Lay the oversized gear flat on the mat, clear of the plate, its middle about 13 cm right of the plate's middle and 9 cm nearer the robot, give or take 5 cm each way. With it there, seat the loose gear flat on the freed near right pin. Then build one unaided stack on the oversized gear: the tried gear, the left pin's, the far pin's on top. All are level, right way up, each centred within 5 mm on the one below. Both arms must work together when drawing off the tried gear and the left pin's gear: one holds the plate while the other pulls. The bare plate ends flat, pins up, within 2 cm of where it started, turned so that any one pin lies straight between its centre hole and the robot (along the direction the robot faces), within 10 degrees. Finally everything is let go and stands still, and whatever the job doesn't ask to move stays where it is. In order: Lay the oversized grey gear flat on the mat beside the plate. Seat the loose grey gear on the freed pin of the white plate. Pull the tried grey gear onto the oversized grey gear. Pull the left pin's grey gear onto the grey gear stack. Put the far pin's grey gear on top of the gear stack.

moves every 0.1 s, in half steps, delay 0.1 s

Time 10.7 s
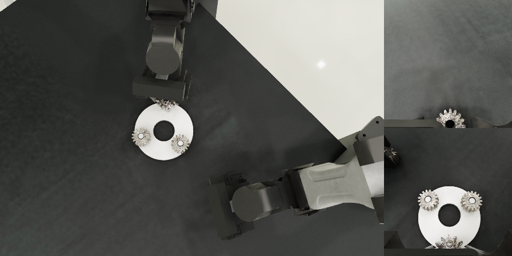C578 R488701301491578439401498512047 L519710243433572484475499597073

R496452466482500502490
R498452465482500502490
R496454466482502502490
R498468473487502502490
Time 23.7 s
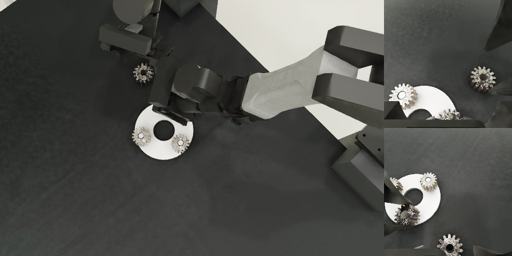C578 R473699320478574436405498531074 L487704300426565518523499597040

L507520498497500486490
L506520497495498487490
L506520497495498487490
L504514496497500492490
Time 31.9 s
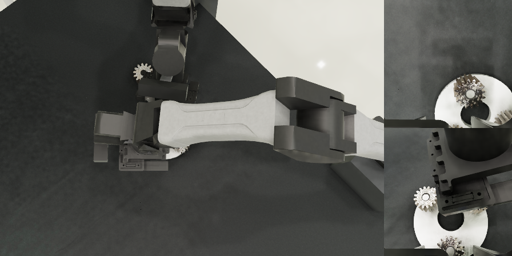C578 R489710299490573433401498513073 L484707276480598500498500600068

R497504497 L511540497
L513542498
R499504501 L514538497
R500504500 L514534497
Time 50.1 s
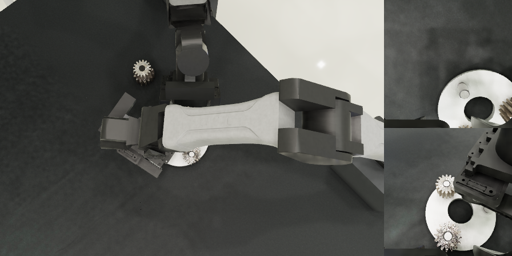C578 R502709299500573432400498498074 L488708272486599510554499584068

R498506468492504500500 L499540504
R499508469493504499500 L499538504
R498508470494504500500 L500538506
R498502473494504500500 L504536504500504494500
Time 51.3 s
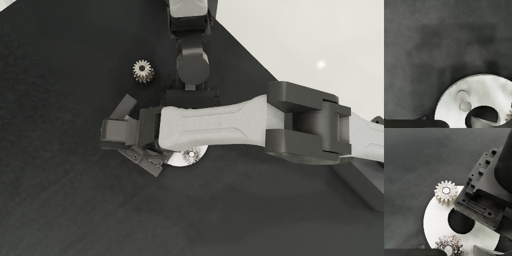C578 R502711294499572430400498499074 L488713273488599510556498583068

hold
hold
hold
hold
R501500501500500500477 L501500501500498500486
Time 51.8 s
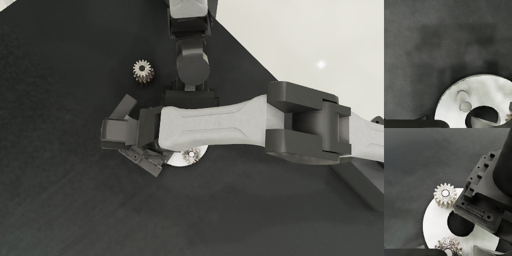C578 R502711293499571429400498500074 L488713273488599510556498583068

R501500501500500500477 L503500503500498500486
R501500501500500500465 L503500503500498500475
R499500501500500500484 L503500500500498500484
R499500501500500500486 L501500499499498501489
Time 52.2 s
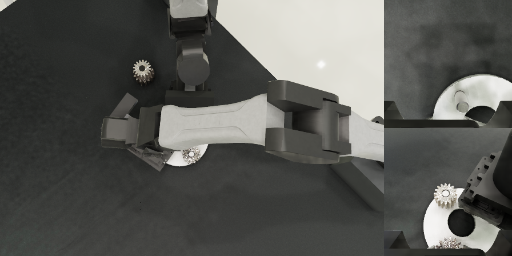C578 R502711293499571429400498500041 L488713273489599510556498583044

R499500501500498500487 L503500500500498500492
R501500501500498500487 L503500500500498500492
R501502501500498500487 L503500500500498500492
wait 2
R501486493
R501470484
R501444487
R500416489
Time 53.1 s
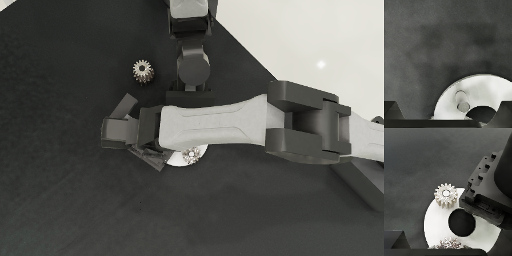C578 R502711294499572430400498500040 L488713273488599510556498583043

R501392499
R502384507
R502416510
R498426526
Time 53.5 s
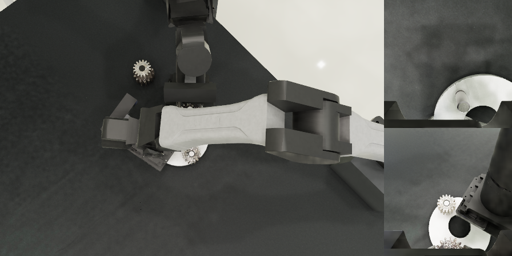C578 R502697293499570429400498500040 L488713273488599510555498583043

R494430538
R494438533
R474450542503508500490
R455472556506516500490
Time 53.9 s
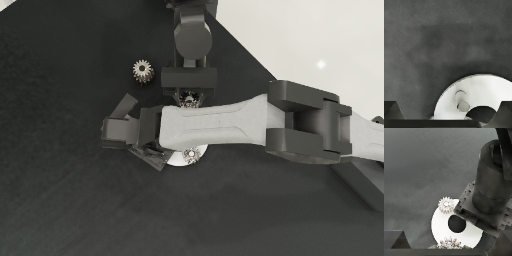C578 R501688296499570429400498500040 L488713273488599510555498583043

R448484566508518500490
R441488577508520500490 L504484498499498499490
R440488575507522498490 L503466497499496499490
R442488569504520498490 L503456497499494499490
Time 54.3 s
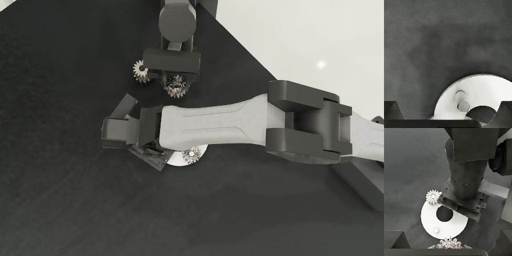C578 R493685305492572431400498509040 L488713273488599510555498583043

R444488568504520498490 L504440496499484499490
R445490569506520497490 L506424494500474500490
R451492566506516497490 L507414493500470500490
R452502568507516498490 L504414490499462501490
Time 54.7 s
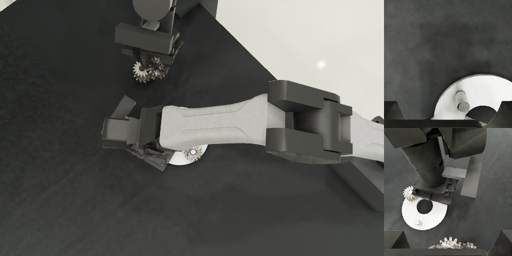C578 R482683314482573434403498524040 L489713274489599509548498587042

R457514569507514498490 L498416490499454504490
R475536556507506498490 L495416490499448507490
R490552540 L490416490499446510490
R505556515500492497490 L486416489499444513490
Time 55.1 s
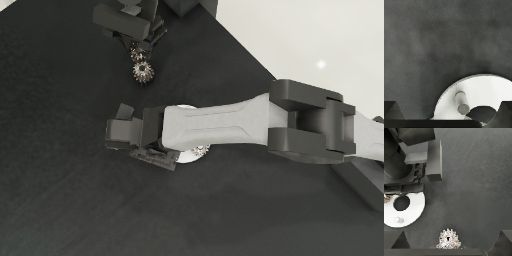C578 R474687323475576440406497535040 L494713274492600505529497596042

R506550497496492499490 L478416488498444514490
R500520483489494500490 L473418488498442517490
R496494475483494503490 L470420488499442518490
R495480470482494505490 L470420488499442518490
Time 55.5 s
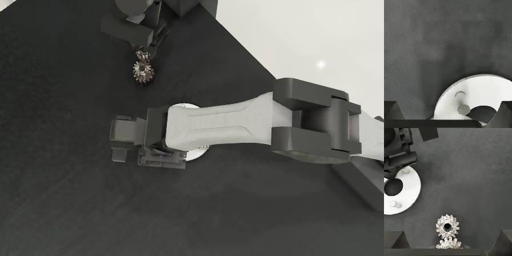C578 R475697328478580445406497533040 L497712274493600501503500600042

R497482477486496503490 L469422490499442518490
R500488486490496502490 L467422491499442518490
R501492490492496500490 L466424492498442520490
R501492493493496502490 L466424495498442520490
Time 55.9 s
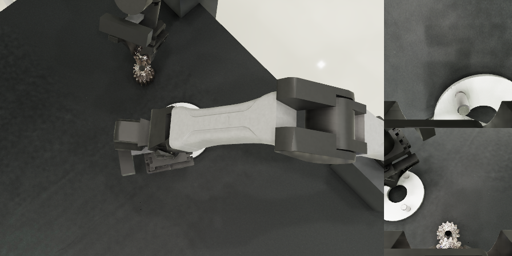C578 R474695325477577441406498533040 L499712275494600497477502597042

R501494496 L465426497496442518490
R500494497 L465428500496442518490
R500494497 L465428502498442517490
R500494497 L470430505498442517490
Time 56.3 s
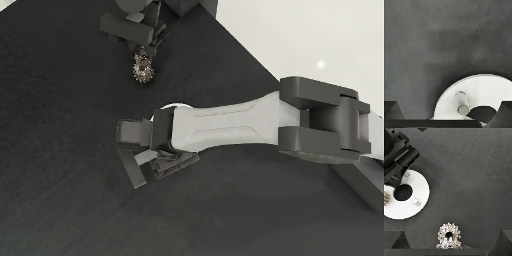C578 R475695324478576439405498531040 L499711276494600493451504587042

L473432508498442514490
L475440509498442514490
L473448511498444514490
L473448508496460513490
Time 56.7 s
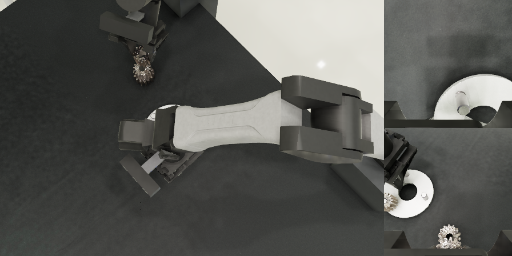C578 R475694324478575438405498531040 L499711277496599490428504570042

L475452506496464513490
L475456504495466511490
L477460503496466510490
L477460501496474510490
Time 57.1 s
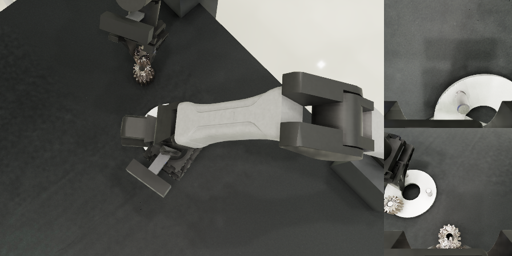C578 R475694324478575438405498531040 L498712280496599488417503555042

L480464501496476507490
L482468499496478507490
L482472502496476507490
L483472500497482506490
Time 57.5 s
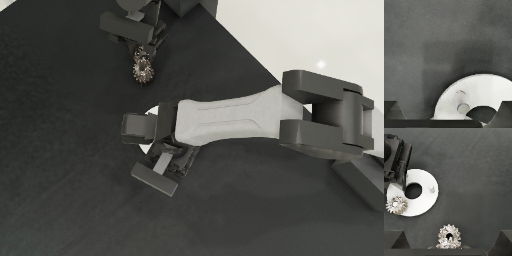C578 R475694324478575438405498531040 L498712281496599487410503544042

L484472499496490504490
L486470495496494504490
L486470495
L486470495
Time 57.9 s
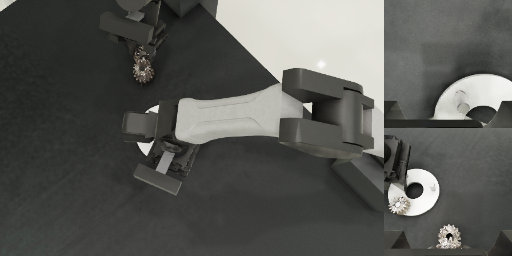C578 R475694324478575438405498531040 L497712281497599486408502539042

L486470495
L486470495
L484470493
L484474496
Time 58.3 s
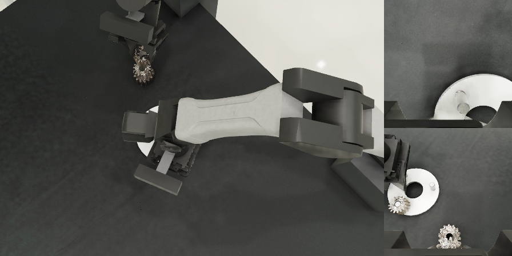C578 R475694324478575438405498531040 L498712281498599485407503538042

L483476500500502506490
L482478502502502507490
L482480505503502508490
L480484506506502508490
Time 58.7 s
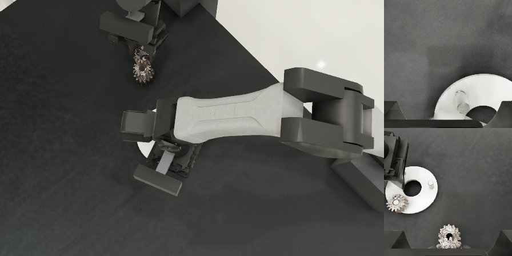C578 R475694324478575438405498531040 L498711280499598483408506538042

L483484506504502507490
L483486506504502507490
L485486507504502507490
L487490505503502506490
L492496506
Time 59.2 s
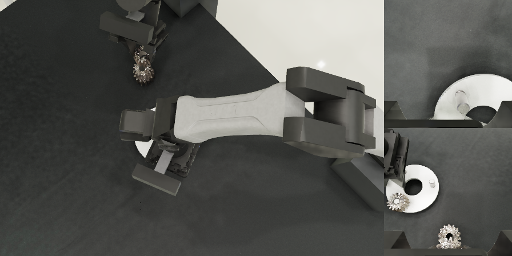C578 R475694324478575438405498531040 L497709280497598483408504538042

L494500506
L496504504
L497504503
L497504503
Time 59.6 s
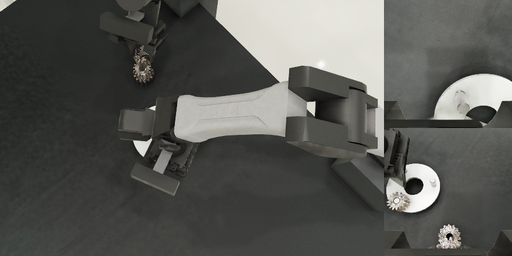C578 R475694324478575438405498531040 L496708280496599484408503538042

L499504501
L500504500
hold
L501504499
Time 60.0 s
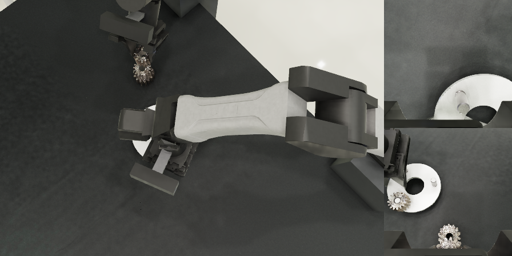C578 R475694324478576438405498531040 L496708280495599484408502539042

L503504500
L503504500
L503504500
hold
R495506490496500502490 L503510500
R493510485493500502490 L503514500
R492512482492500503490 L503516500
R491512478489500503490 L504520498
R489508473487500505490 L506524500
R488506469485500505490 L507528498
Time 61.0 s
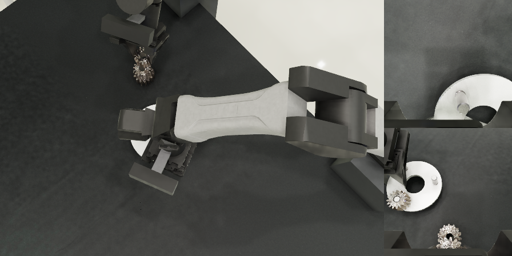C578 R475697324478575438405498531040 L495708280494599484408500539042

R488500472487500505490 L510528498
R489502476489500503490 L513534498
R490504479492500503490 L514540500
R493506485493500502490 L516540498500500494490
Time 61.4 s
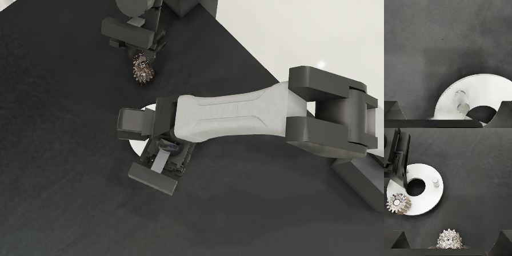C578 R474698322477573436405498531040 L494708281492598484408499539042

R494504489493500502490 L518540498500500492490
R494502492 L521540498500500492490
R496502493 L524540498500500489490
R496502493 L524540498500500489490
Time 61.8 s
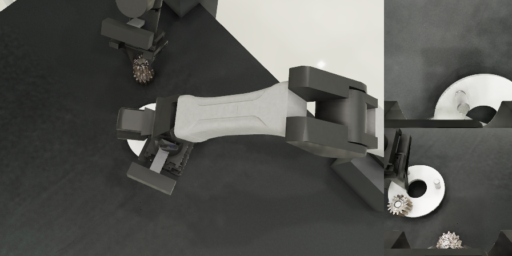C578 R473698321477572434405498532040 L493708281491598485408497539042

R497502492 L524540498500500489490
R497502494 L524540498498500490490
L523534499498500490490
L518522498498500493490
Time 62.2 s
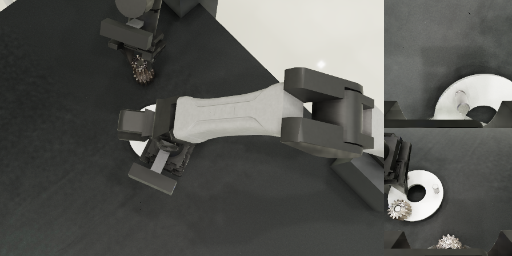C578 R473698320476570433405498532040 L494711281493599485408499539042

L511510497
L510506495
L511506497
L511506497
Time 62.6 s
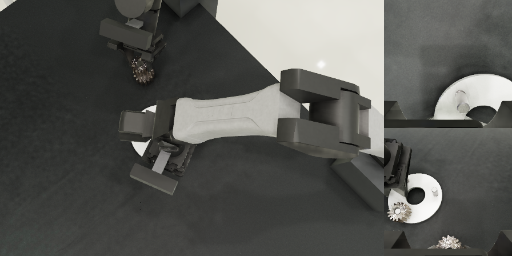C578 R473698320476570433405498532040 L494712281494599485408500539042

L510506495
L510504495
L510504495
L510504495
L510502495
L510502495
L507502496
L507502496
L508502497
L508502497
L507502496
L507502496
L507502496
L506502497
L506502497
L506502497
L504500496
L504500496
L504500498
L504500498
L503500497
L503500497
L503500497
R501502501503500500534 L504500498
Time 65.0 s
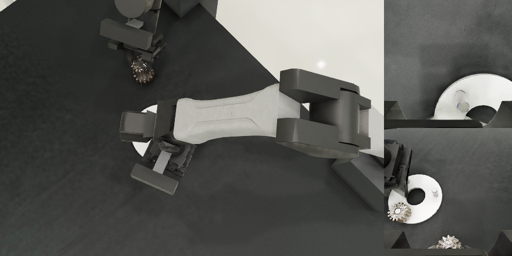C578 R473698320476570433405498532040 L495713281494599486408500539042

R501502501503500500534 L503500497
R501500501503500500527 L503500497
R501500501503500500505 L503500497
hold
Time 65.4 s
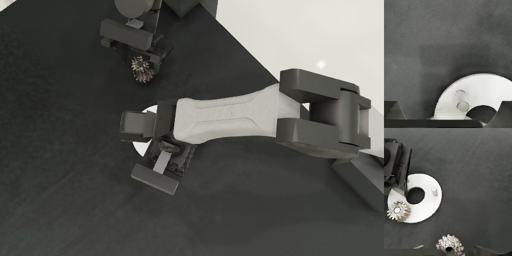C578 R473699320476571433405498532075 L495713281494599485408500539042

R500496497
R497494494
R496494493
R495492490
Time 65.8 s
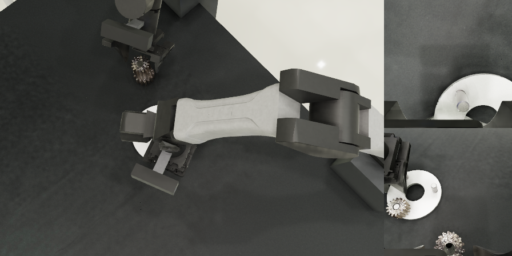C578 R473700321477572435405498532074 L495713281494599485408500539042

R495470490
R495450490
R495416487494500503500
R498398487
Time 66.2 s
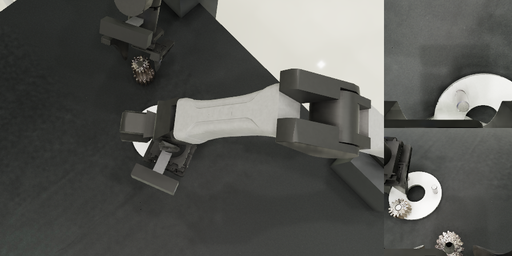C578 R473695321477571434405498532074 L495713281494599485408500539042

R522424480503498500500
R546462472511494497500
R555498477517496494500
R550516473517500494500
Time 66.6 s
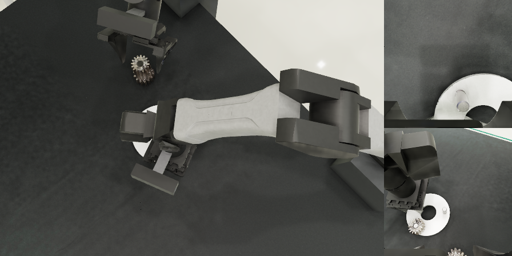C578 R477681313480567429403498526074 L495713281494599485408500539042

R546516461511504497500
R549512442507502498500
R531504452
R523516453496508502500
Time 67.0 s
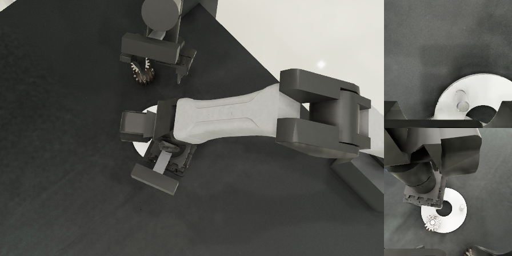C578 R487684308485573434402498520074 L495713281494599485408500539042

R523534453496510502500
R528548444493508502500
R524546440489508500500
R512538435483508500500
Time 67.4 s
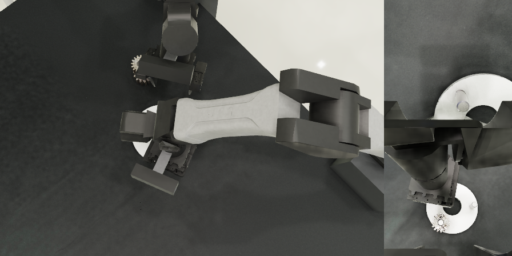C578 R492693305484577439402496520074 L495713281494599485408500539042

R501534435480510501500
R498532438480508501500
R497514448480506501500
R497512451480506501500
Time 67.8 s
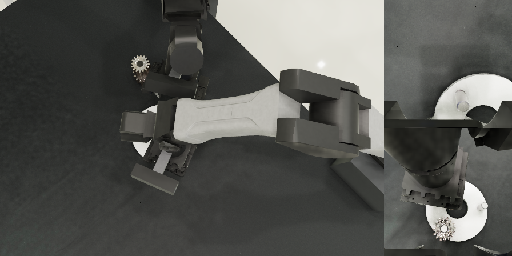C578 R493703301483578439402496522074 L495713281494599485408500539042

R497510451480506501500
R497516456483504500500
R495514465486504500500
R495508465486504500500
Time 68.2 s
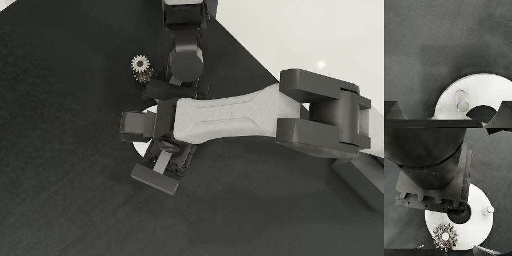C578 R493707299483576437403496522074 L495713281494599485408500539042

R495504465486504500500
R498506468489504500500
R495508470489504500500
R496508472489504500500
